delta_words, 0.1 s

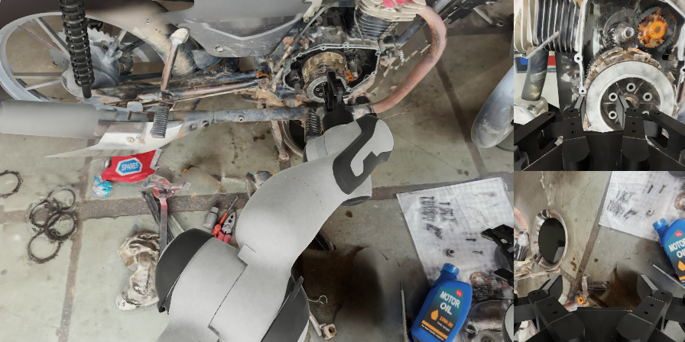R 505 796 228, -12 83 55, 40 55 -74, 85. L 200 784 661, -8 1 100, 0 100 -1, 36. Camera 1233, 2 89 46, 100 -2 0

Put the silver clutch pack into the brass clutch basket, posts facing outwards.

R right 0 tipaway 0 L right 4 down 2 away 10 tipaway 1 close 36
